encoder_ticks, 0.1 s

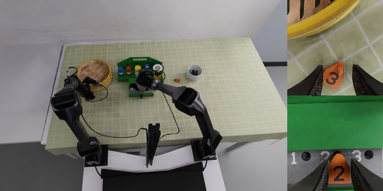R joints 47 128 -100 -20 56 60, 376 29 57, 36 -1 -93, -2 -100 0, 27. L joints 14 107 -62 -11 43 55, 346 368 23, 13 -9 -99, -53 -85 0, 36. Camera -196 48 991, 48 -2 -88, -5 -100 0
2585,3500,907,1815,2683,2727,27,2211,3264,1341,1921,2539,2679,36

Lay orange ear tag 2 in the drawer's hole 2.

2585,3505,909,1819,2678,2727,0,2207,3261,1351,1911,2525,2685,35
